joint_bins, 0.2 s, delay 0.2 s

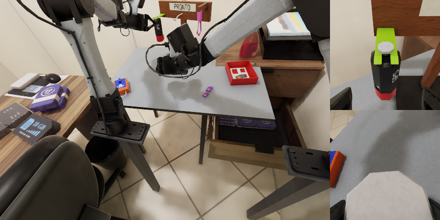R joints 63 124 80 10 6 28, 284 205 89, 47 69 -55, 62 -70 -34, 78. L joints 15 103 67 11 36 16, 512 348 203, 86 -37 -35, -40 -92 -1, 68. Camera -241 4 438, 62 29 -73, 28 -95 -14

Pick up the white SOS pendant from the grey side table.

121 120 131 121 117 136 176 127 126 127 128 129 126 184
